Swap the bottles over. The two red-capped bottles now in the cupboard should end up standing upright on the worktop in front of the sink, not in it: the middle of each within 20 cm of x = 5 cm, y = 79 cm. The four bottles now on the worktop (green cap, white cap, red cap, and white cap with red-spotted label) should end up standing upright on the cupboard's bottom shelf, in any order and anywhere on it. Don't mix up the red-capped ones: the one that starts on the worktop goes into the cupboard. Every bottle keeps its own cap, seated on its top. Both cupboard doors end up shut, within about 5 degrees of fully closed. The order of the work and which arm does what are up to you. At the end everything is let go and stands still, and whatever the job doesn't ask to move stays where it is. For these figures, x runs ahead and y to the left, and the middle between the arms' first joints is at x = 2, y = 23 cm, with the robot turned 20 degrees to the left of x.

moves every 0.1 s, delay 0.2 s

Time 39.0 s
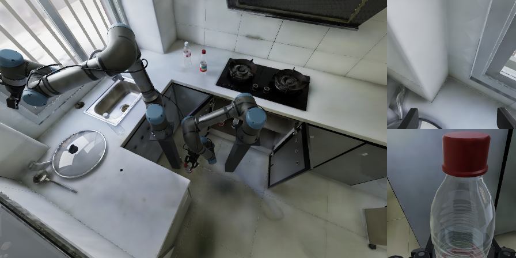C559 R469847352450551430421507561055 L258652389436576493490500599088

R513411459502494501490
R518413463502495501490
R522417468502494502490
R525423473501495501490
R526429478501495501490
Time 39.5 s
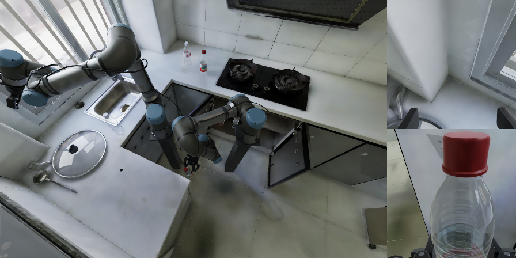C559 R474806333456553427416504553055 L258652389436576493490500599088

R525437484500497501490
R523447488500497501490
R519458492500498501490
R514469494
R509481497500499501490
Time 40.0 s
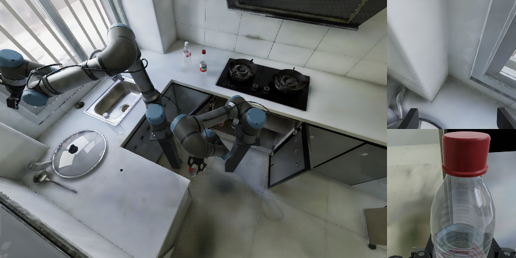C559 R486776325460553425412502548055 L258652389436576493490500599088

R504492499
hold
hold
hold
hold
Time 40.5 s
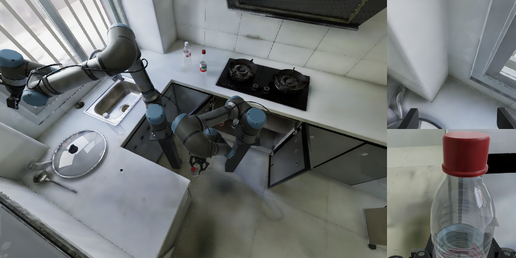C559 R489770323461553425412501547055 L258652389436576493490500599088

R498499502
R492495508500502500490
R483490518500504499490
R474483529500506500490
R468477540499508500490
R465470551499510501490
R465465562498511500490
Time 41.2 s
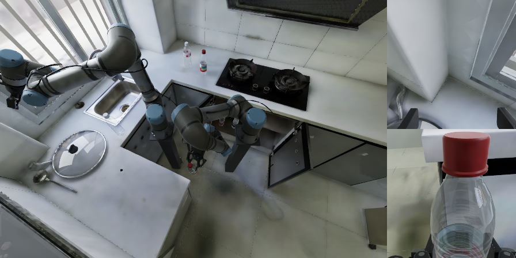C559 R482765331457553427414502551055 L258652389436576493490500599088

R467460573498512501490
R472455582497514501490
R479451589497515502490
R489448593497515502490
R499447595497515503490
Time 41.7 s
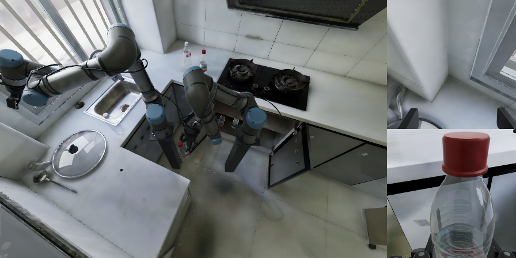C559 R467748363443550435426503567056 L258652389436576493490500599088

R509445594497515504490
R518446589498515504490
R526448582498514504490
R531452572498513504490
R533457563498512505490
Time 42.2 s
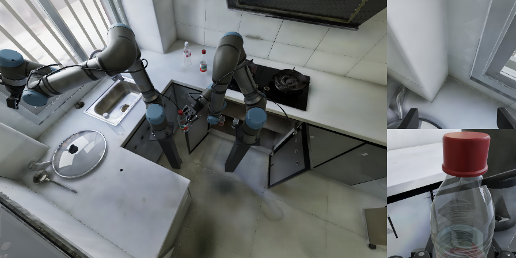C559 R470723405426544448444503583056 L258652389436576493490500599088

R532462551499511504490
R529469540499509503490
R523477528499506502490
R515486517499504502490
R506494507
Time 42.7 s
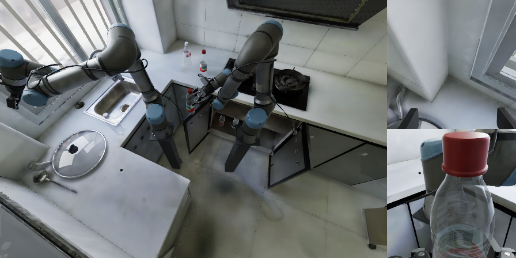C559 R484705430416538461459502591056 L258652389436576493490500599088

R501498502
hold
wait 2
R496500502
R487501508500499500490
R473502516501498500490
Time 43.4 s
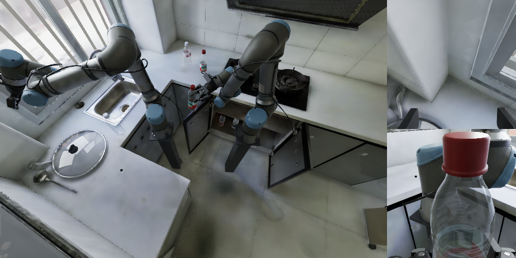C559 R487702433415537463461502592055 L258652389436576493490500599088

R457504524501497499490
R445505529501497499490
R434506533500496499490
R426507535501495499490
R419507535501495499490
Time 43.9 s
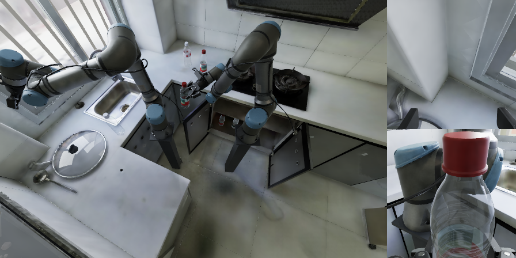C559 R470703443416538461458501591056 L258652389436576493490500599088

R415508533501495498490
R414509530501495498490
R415509526501494499490
R418510522501495499490
R422510517501495499490
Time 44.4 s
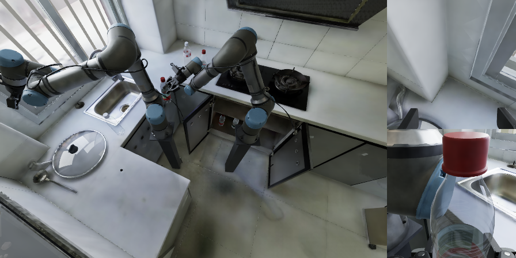C559 R432706459420540455451501587056 L258652389436576493490500599088

R428510512501495499490
R436509507501495499490
R446508504500496499490
R457507501501497499490
R468506500
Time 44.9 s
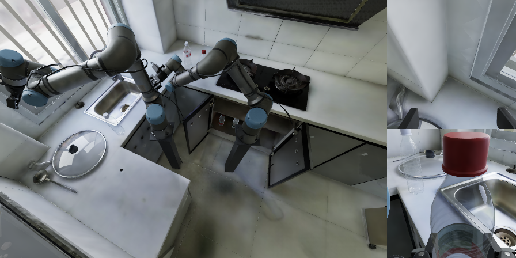C559 R399709466424541450445500583056 L258652389436576493490500599088

R481505499
R491503499
R498503499
R499502498
R499502498
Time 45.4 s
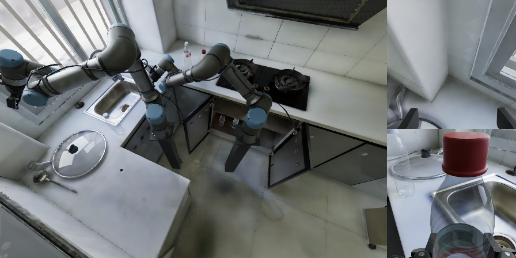C559 R388711467425542449443499582056 L258652389436576493490500599088

R499502498
R499502498
R499502499
hold
hold
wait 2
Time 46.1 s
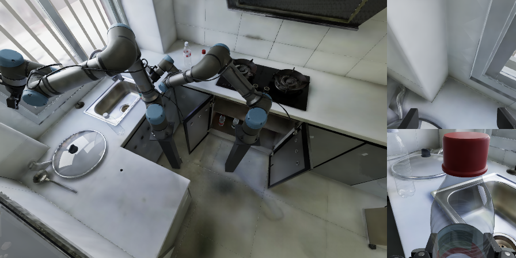C559 R388711467426542448443500582056 L258652389436576493490500599088

R500501500
hold
R500502500
R500503500
R500504500
R500503500
R500503500
R500503500
R500503500
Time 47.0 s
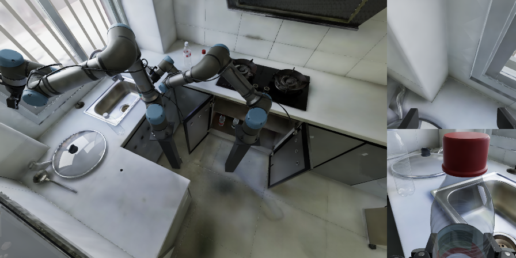C559 R388713467425542448443500582056 L258652389436576493490500599088

hold
R500501500500499500532
R500500500500499500532
R501500500500499500532
R501500500500500500526
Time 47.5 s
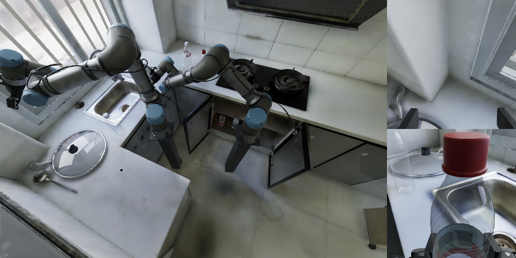C559 R388713467426542448443499582059 L258652389436576493490500599088

R501501501500500499513
hold
hold
hold
hold
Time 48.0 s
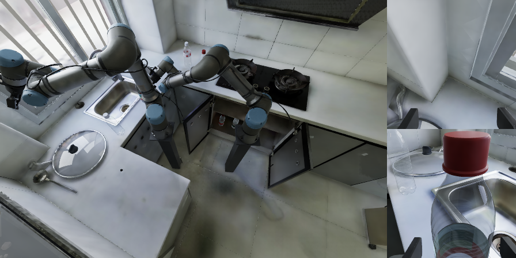C559 R388714466426543448442500581087 L258652389436576493490500599088

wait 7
R503501503500502500500
R512503514500505499500
R526507529501511497500
R542510545502516495500
R557512555502522494500
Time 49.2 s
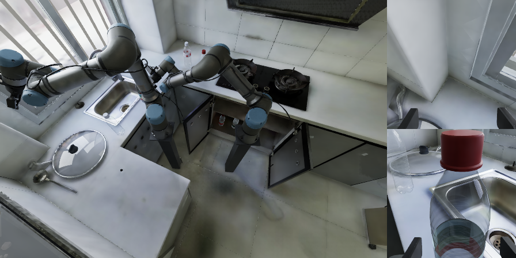C559 R391714470425544451446500584087 L258652389436576493490500599088

R572513563502526493500
R586512566501530493500
R599511566501532493500
R610508562501534494500
R619506555501536495500
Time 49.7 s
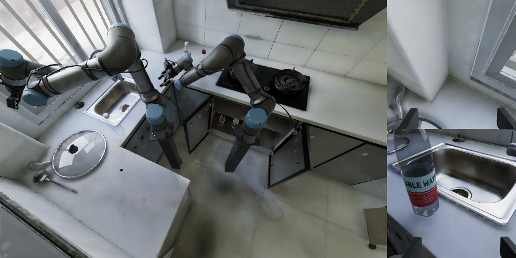C559 R422720496417553484482501598087 L258652389436576493490500599088

R625502545500537497500
R626500534500536498500
R623497523500534499500
R615495514501531499500
R603494506501527500500
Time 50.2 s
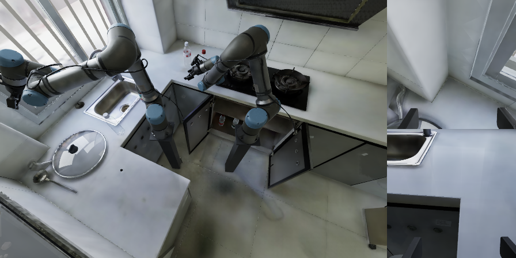C559 R478722518425558531538500592087 L258652389436576493490500599088

R585494500501522501500
R564495497500517501500
R539497497500511501500
R517499498500505500500
R504500499
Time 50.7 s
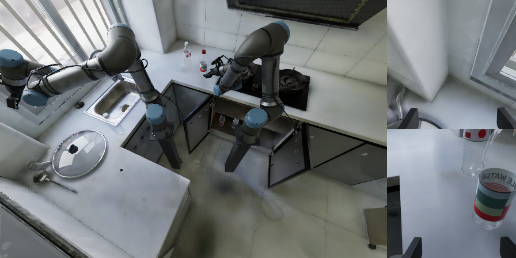C559 R518719520441557557569500572087 L258652389436576493490500599088

hold
hold
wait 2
R499497508502504502500
R498487525508514505500
R498476538513523509500
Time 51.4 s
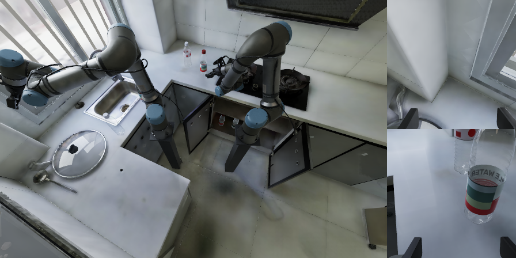C559 R521719520443557559572499570087 L258652389436576493490500599088

R499476533512521510500
R500487517506511506500
R499497504501502502500
hold
hold
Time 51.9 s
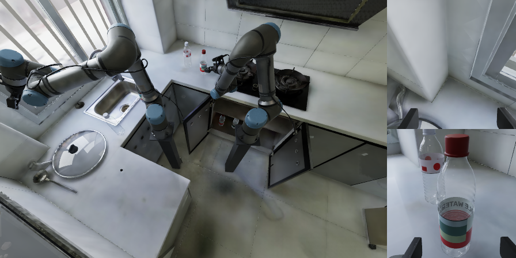C559 R521711532455542579587500550087 L258652389436576493490500599088

hold
hold
R493502512
R478507536
R466513557
R469513553
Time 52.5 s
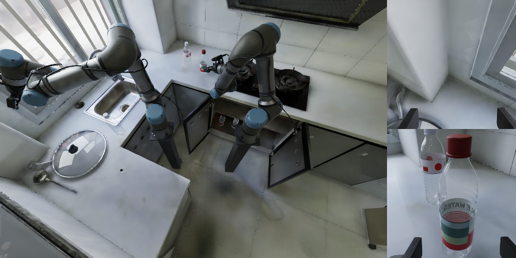C559 R519711534454542578586500551087 L258652389436576493490500599088

R485509528
R497504507
R501503499
R500502499
R500502499
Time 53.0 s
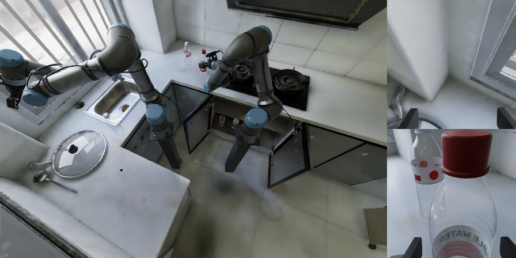C559 R510714549454542578586500551087 L258652389436576493490500599088

R500502499
R500502500
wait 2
R500501500500500500460
R500501500500500500460
R500500500500500500460
R500500500500500500460
R500500500500500500460
R500501500500500500460
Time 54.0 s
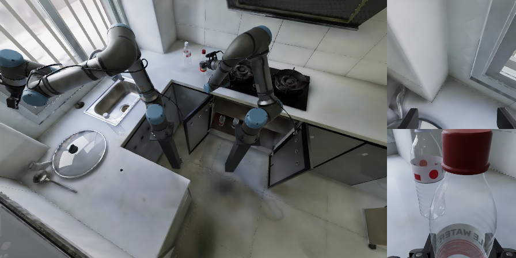C559 R510715549454542578586500551057 L258652389436576493490500599088

R500501500500500500460
R500501500500500500460
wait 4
R500495500
R500488500
R500483500
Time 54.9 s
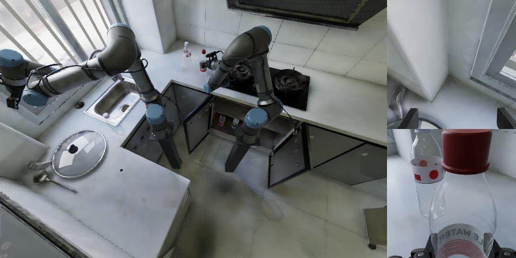C559 R510715549454542578586500551056 L258652389436576493490500599088

R500479500
R500484500
R500490500
R500495500
R500496500
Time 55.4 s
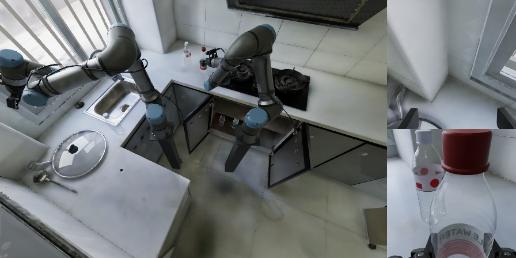C559 R510709549454543578586500551056 L258652389436576493490500599088

R500496500
R500496500
R500496500
R500497500
hold
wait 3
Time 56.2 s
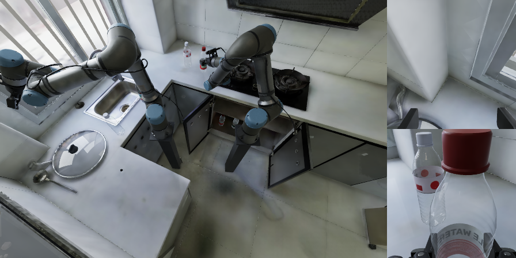C559 R510708549454542578586500551056 L258652389436576493490500599088

R490501492500497500490
R463503468499488499490
R428506431498474499490
R401508390498461499490
R431505419499472500490
R430504396499467500490
R430502362499459500490
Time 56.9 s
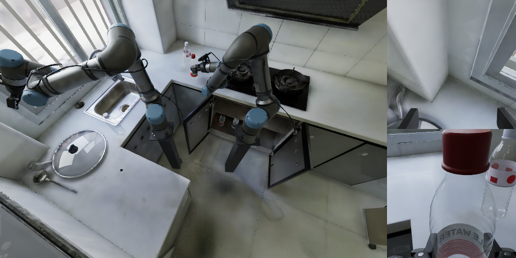C559 R485711523432544558565500576056 L258652389436576493490500599088

R439503375499463500490
R458499369499463502490
R472496346499456503490
R477497363498461502490
R499493376499465503490
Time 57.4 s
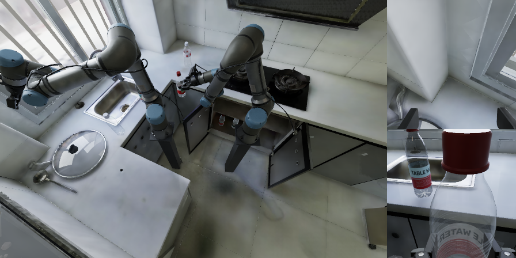C559 R460711468411544512514502599056 L258652389436576493490500599088

R514491373498464504490
R513492388498468504490
R520492415498474504490
R523492430498478503490
R526492429498478503490
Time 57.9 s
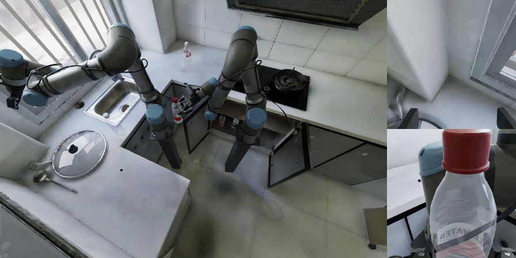C559 R460708410417538459457504590056 L258652389436576493490500599088

R512496471499491501490
R503500493
hold
hold
hold
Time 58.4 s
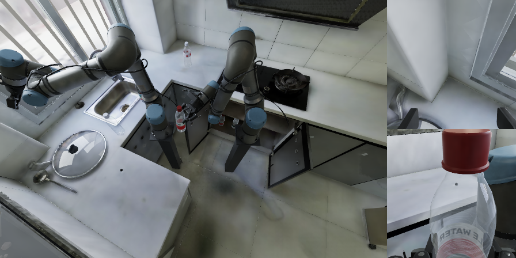C559 R467706391426535443440504580056 L258652389436576493490500599088

R498505494500498500490
R494518477501494499490
R490536454502489498490
R490555430503483497490
R497570413503479497490
R509582401504476497490
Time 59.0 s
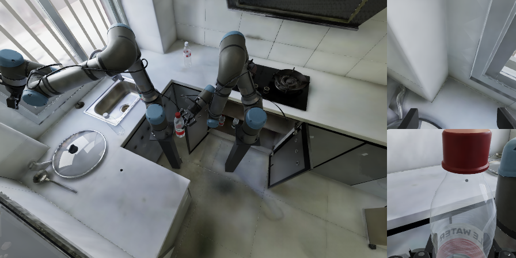C559 R464714380432537436433503574056 L258652389436576493490500599088

R525587398505475497490
R540587403506474498490
R551582415505476498490
R553572432505479499490
R547556451504484499490
